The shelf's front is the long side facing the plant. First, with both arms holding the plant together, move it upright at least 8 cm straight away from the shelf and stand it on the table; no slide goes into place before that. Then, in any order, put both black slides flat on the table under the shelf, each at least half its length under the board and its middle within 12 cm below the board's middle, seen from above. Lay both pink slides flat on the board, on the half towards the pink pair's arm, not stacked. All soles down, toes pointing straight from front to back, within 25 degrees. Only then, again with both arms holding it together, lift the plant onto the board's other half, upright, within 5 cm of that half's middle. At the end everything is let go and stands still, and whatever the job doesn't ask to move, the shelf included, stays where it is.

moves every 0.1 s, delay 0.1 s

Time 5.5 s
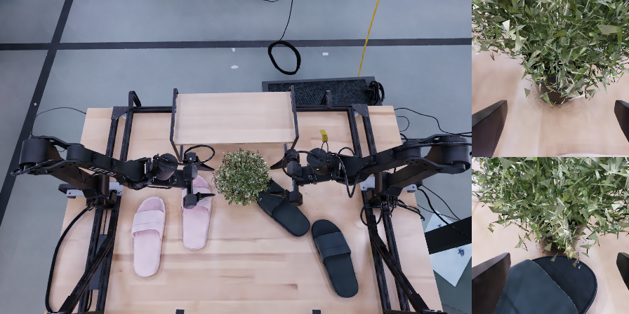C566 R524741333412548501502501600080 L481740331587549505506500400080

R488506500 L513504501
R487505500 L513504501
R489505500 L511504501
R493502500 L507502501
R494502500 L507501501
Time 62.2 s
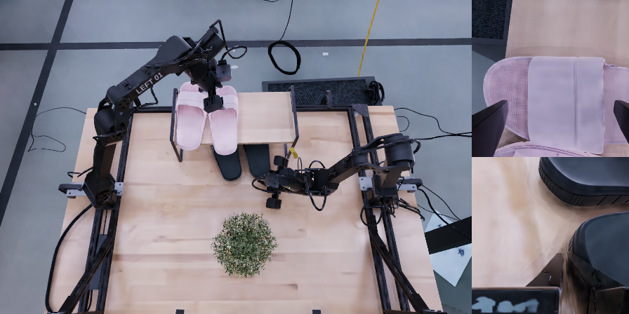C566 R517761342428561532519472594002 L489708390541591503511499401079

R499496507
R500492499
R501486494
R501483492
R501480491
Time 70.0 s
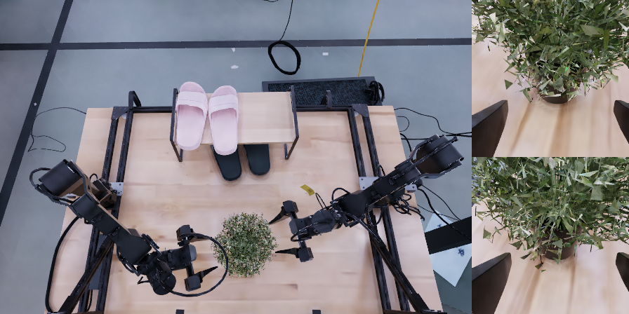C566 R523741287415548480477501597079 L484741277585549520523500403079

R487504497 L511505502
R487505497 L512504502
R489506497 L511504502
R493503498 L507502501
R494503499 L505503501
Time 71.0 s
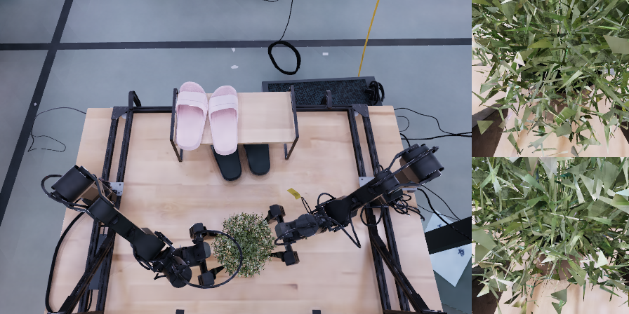C566 R514745285415549480477501597079 L492744279585549520523500403079

R495502499 L505502500
R497502499 L503501500
R497502499 L503501500
R496502499 L504501501500500499500
R496502499 L504501500
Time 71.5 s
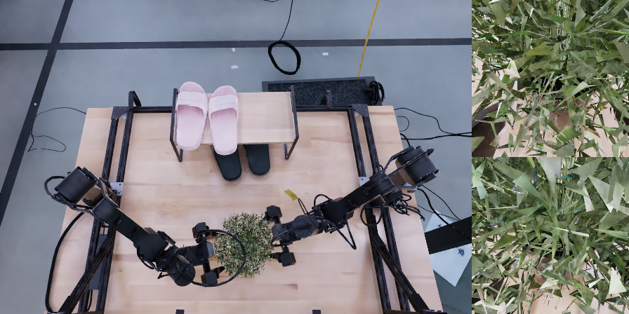C566 R512745284415549480477501597079 L494745279585549520523500403079

R496502499 L503501500
R497502499 L504501500
R496501499 L504502500
R496502499 L504501500
R496501499 L503501501
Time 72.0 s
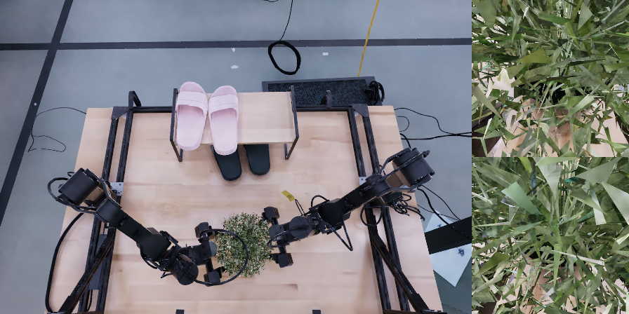C566 R511746284415549480477501597079 L495746280585548520523500403079

R496502499 L504501501
R497503499 L504501500
R496502499 L504501500
R497501500 L502501499
R499501500500500501494 L501500500500500500494
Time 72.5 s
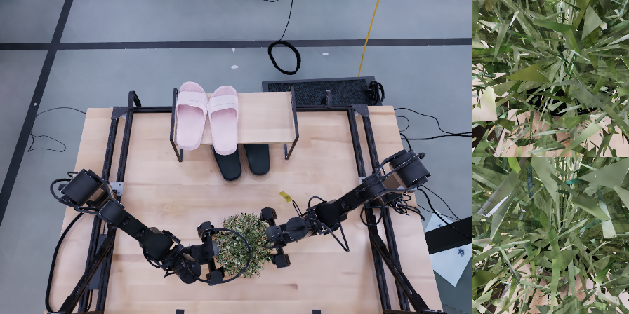C566 R509747283415549479477501597079 L497747280585548520523500403079

R500501500500500501494 L501499500500500500494
R500501500500500500488 L500500500500500500488
R500502500500500499488 L500499499500500500488
R500501500500500500488 L500500499500500500488
R500500500500500500488 L501500500500500500488
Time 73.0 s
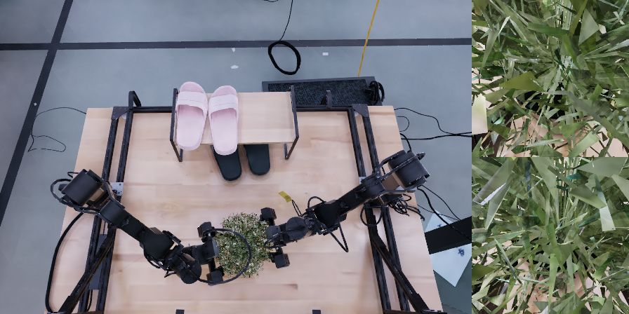C566 R508747283415548479477501597068 L497747280585549520523500403070

R500500500500500500488 L501500500500500500488
R500500499500500500488 L500500500500500500494
R499500500500500500488 L500499500500500500494
R499500500500500500488 L500500500500500500494
R499499500500500500488 L501500501500500500504
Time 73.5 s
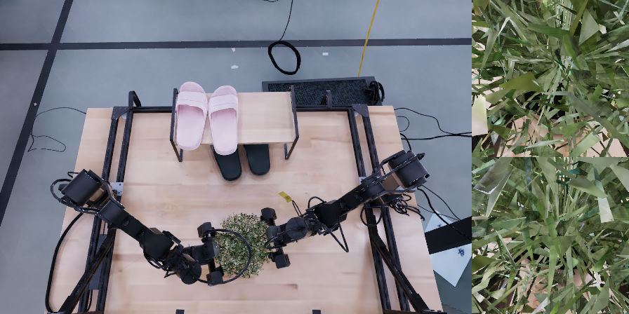C566 R509747283415548479477501597063 L497747280585549520522500403069

R499499500499500500504
hold
hold
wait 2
R499495500 L501496500
R499492500 L501493501
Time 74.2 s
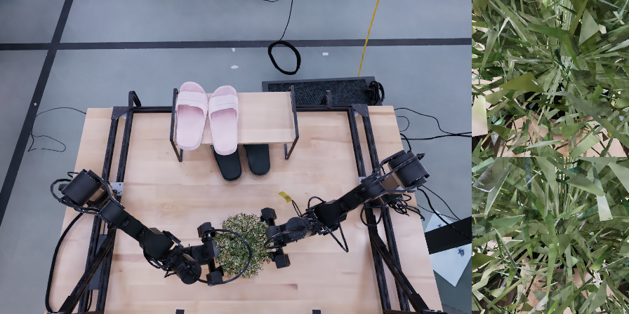C566 R509747283415549479476501597063 L497747280585549520522500403069

R499490503 L502489503
R499487505 L501488505
R500487508 L502487509
R501487510 L503487512
R501486514 L504487514
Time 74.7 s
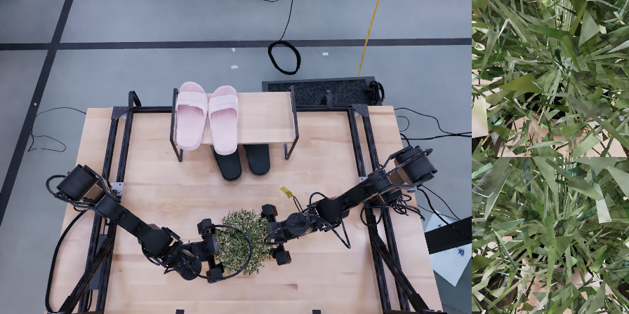C566 R510743286416550479477501597063 L497742283585550519522500402069

R501486516500501501500 L504486516
R502485518 L504485518500501499500
R503484519 L504484520
R503482521 L505483522
R503482522 L505482522
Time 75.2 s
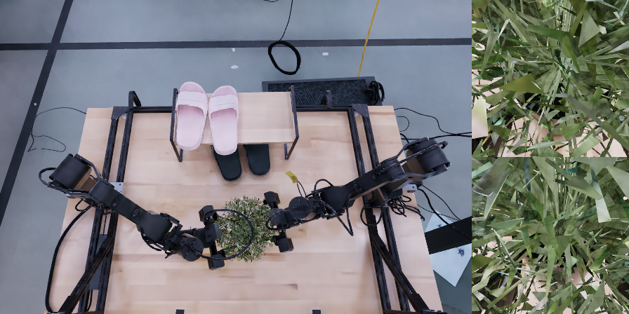C566 R511737294415550480478501597062 L499737291585550519521500402069

R503482523500501501500 L505482524
R503481524 L505482524500500499500
R503481523 L505481524
R503481523 L505482524501500499500
R503481523501501501500 L505481524
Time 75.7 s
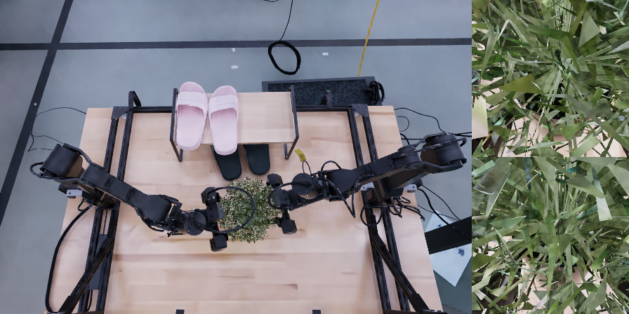C566 R513729307415550481478501598062 L501728303585550518521500402069

R503481523 L505482524500501499500
R503481524 L506481524
R504481523 L505481524
R503481523 L505480523
R503480522 L505480523500501499500
